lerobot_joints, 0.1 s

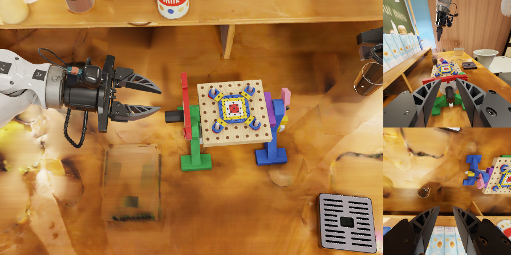R joints 70 -67 -92 -102 -24 -42 0, 464 -300 277, 29 3 -96, -5 100 2, 30. L joints -5 -33 35 -82 -79 -29 -60, 420 98 204, -3 -97 -25, -99 5 -10, 41. Camera 94 39 784, 42 -1 -91, -4 -100 0
{"right_j1.pos": 70.0, "right_j2.pos": -66.7, "right_j3.pos": -92.4, "right_j4.pos": -101.9, "right_j5.pos": -24.4, "right_j6.pos": -41.7, "right_j7.pos": 0.4, "right_grip.pos": 34, "left_j1.pos": -4.6, "left_j2.pos": -33.3, "left_j3.pos": 34.6, "left_j4.pos": -82.2, "left_j5.pos": -79.4, "left_j6.pos": -29.3, "left_j7.pos": -60.5, "left_grip.pos": 46}

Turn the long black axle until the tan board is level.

{"right_j1.pos": 70.0, "right_j2.pos": -66.7, "right_j3.pos": -92.4, "right_j4.pos": -101.9, "right_j5.pos": -24.4, "right_j6.pos": -41.7, "right_j7.pos": 0.4, "right_grip.pos": 35, "left_j1.pos": 2.9, "left_j2.pos": -35.4, "left_j3.pos": 34.3, "left_j4.pos": -76.3, "left_j5.pos": -85.0, "left_j6.pos": -36.0, "left_j7.pos": -63.5, "left_grip.pos": 45}
